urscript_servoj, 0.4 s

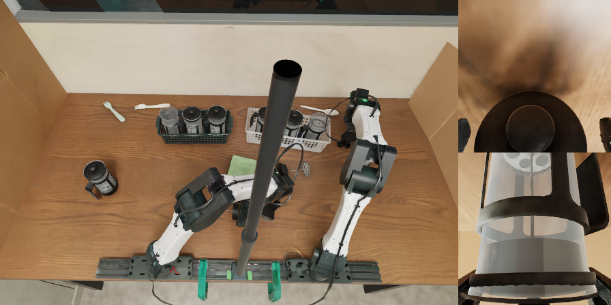R joints -15 127 110 -61 44 -107, 422 -491 143, -5 -72 -70, 100 -6 -1, 71. L joints -61 120 84 -71 -11 34, 185 -2 39, 2 36 -93, -100 9 1, 91. Camera -153 43 979, 53 0 -85, 2 -100 1
servoj([-0.2644, 2.2204, 1.9185, -1.0673, 0.7734, -1.8758]) # right
rq_move(58) # right
servoj([-1.0706, 2.0983, 1.4625, -1.2425, -0.1928, 0.5960]) # left
rq_move(1) # left

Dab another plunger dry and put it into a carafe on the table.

servoj([-0.2644, 2.2204, 1.9213, -1.0690, 0.7734, -1.8758]) # right
rq_move(1) # right
servoj([-1.0706, 2.0983, 1.4621, -1.2403, -0.1935, 0.5960]) # left
rq_move(113) # left
